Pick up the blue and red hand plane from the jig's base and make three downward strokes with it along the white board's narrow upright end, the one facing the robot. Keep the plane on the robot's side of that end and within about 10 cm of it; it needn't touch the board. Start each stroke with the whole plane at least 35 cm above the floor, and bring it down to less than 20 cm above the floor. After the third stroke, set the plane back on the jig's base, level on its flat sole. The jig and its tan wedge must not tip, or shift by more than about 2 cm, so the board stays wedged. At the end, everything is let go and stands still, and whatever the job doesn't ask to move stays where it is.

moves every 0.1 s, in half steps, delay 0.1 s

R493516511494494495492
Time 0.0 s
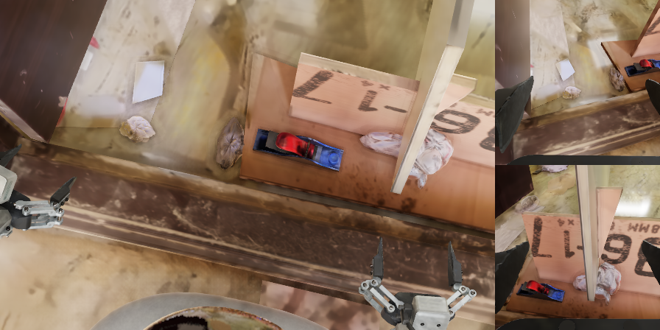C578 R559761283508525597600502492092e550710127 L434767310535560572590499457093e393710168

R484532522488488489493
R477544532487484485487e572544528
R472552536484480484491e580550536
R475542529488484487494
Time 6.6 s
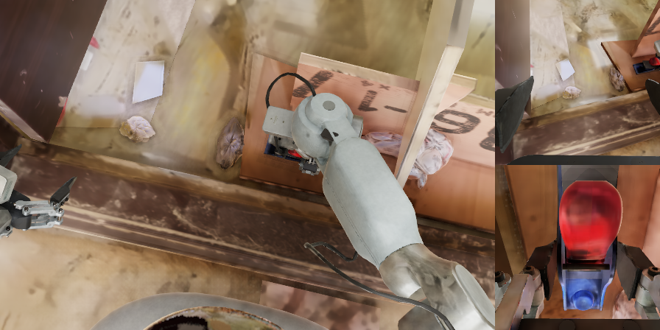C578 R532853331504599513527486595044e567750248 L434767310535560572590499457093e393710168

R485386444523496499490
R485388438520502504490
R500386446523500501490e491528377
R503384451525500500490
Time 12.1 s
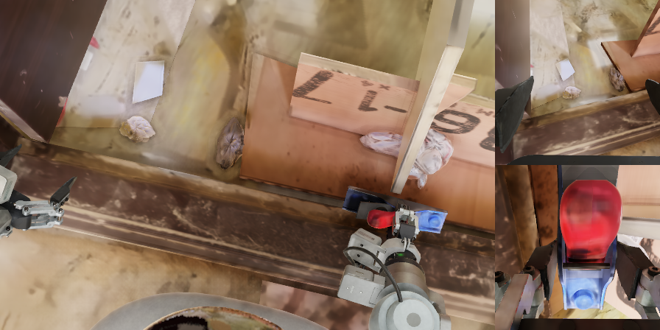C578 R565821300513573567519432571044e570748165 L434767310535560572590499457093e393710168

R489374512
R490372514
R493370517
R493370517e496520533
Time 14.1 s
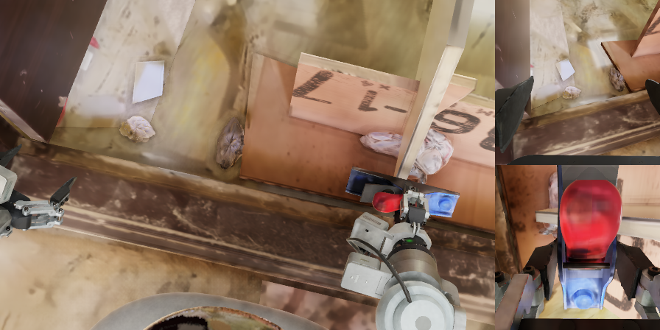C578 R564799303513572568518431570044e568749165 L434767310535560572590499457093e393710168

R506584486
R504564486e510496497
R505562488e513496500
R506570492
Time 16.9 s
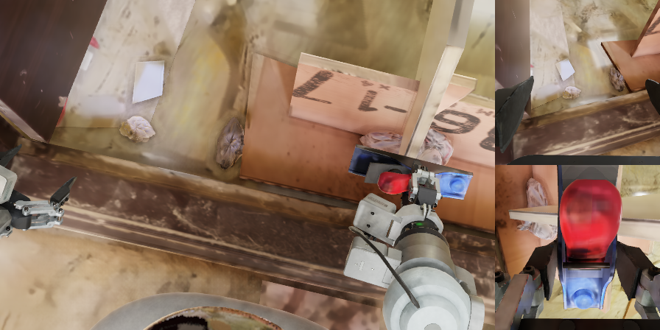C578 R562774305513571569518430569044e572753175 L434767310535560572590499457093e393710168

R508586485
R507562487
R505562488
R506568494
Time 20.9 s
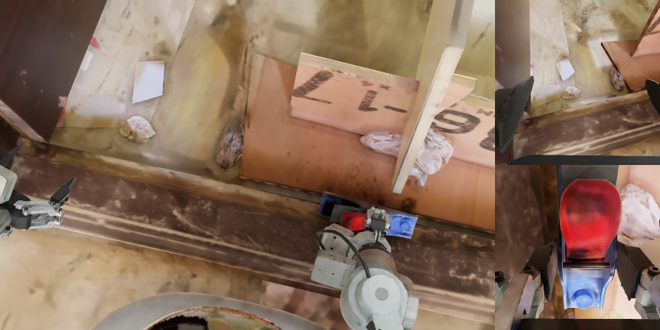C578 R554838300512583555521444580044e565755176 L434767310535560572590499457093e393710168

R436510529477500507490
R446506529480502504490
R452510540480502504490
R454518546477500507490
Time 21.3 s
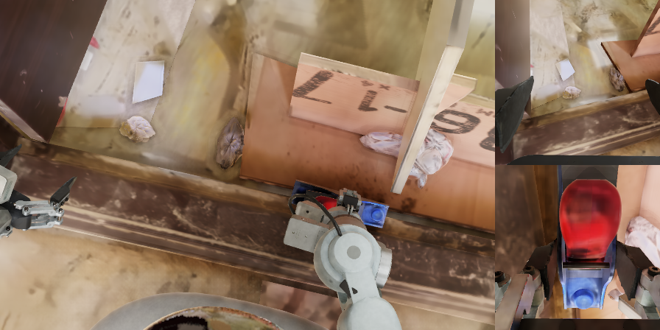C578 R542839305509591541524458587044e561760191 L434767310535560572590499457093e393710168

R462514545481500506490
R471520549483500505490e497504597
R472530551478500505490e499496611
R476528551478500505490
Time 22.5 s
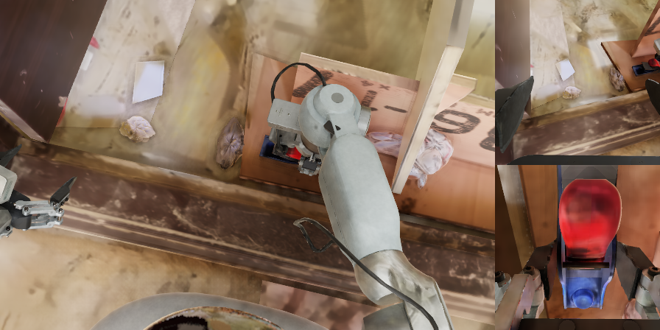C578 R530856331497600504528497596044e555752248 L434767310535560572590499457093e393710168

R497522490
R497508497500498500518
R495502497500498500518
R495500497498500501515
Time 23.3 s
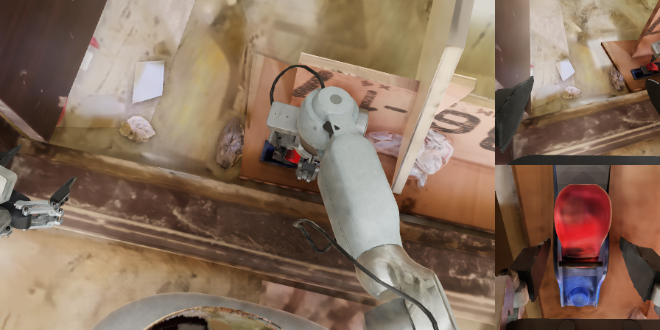C578 R530859331497600504527497596059e555751250 L434767310535560572590499457093e393710168

R500504492
R498480494
R499458496502500499500
R500422506513500496500
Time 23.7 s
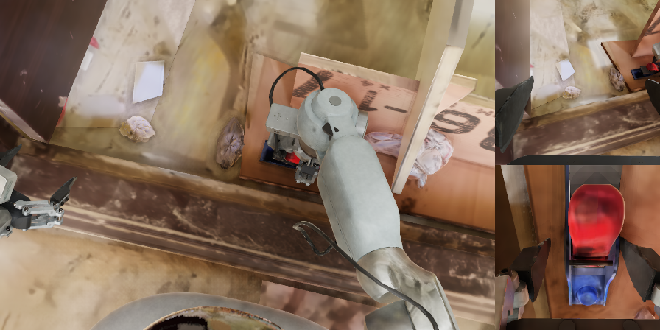C578 R529857329497600503527498596059e557752248 L434767310535560572590499457093e393710168

R499400503519500494500e566512450
R489394493523498495500e568512443
R487394485525496494500
R483436486515498500500
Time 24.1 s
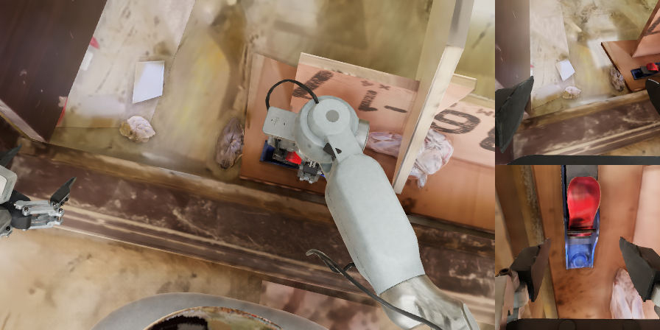C578 R530839328502599515528485595059e567754239 L434767310535560572590499457093e393710168

R489476497507498502500
R503496501
R504500499
hold
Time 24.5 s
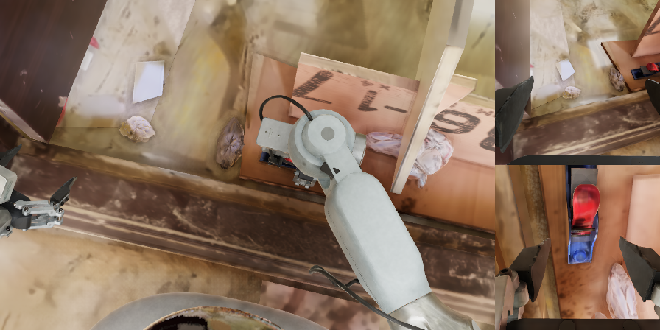C578 R528834326501598520527481594059e570755235 L434767310535560572590499457093e393710168

R503498503
hold
hold
hold
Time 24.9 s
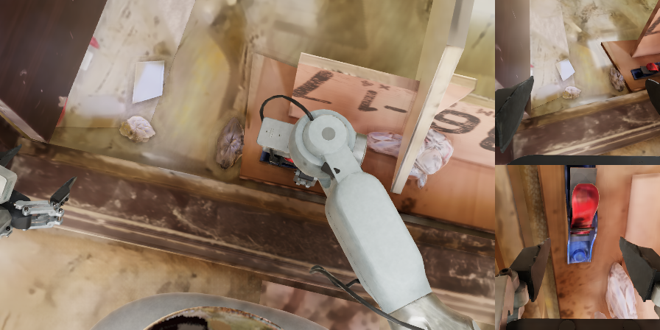C578 R528834326502598520527481594059e570755234 L434767310535560572590499457093e393710168

hold
hold
hold
hold
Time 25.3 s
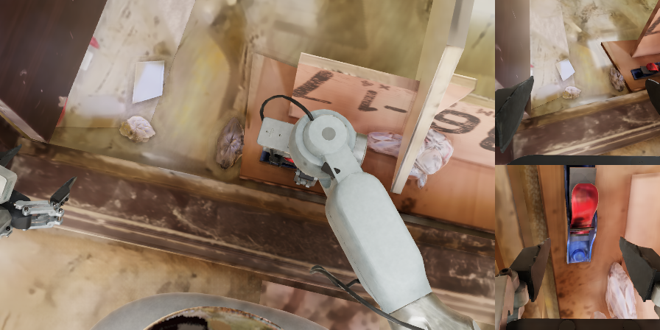C578 R529834326502598520527480594059e570755234 L434767310535560572590499457093e393710168

hold
hold
hold
hold
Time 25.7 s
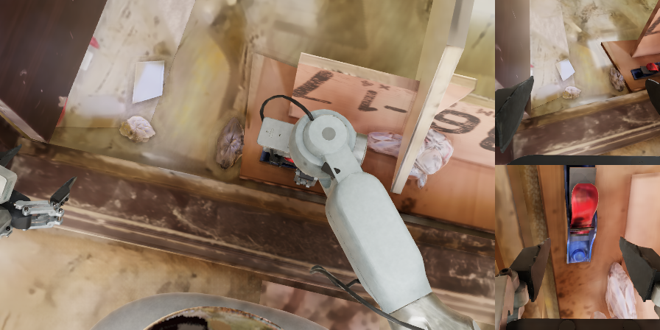C578 R529834326502598520527480594059e570755234 L434767310535560572590499457093e393710168

done
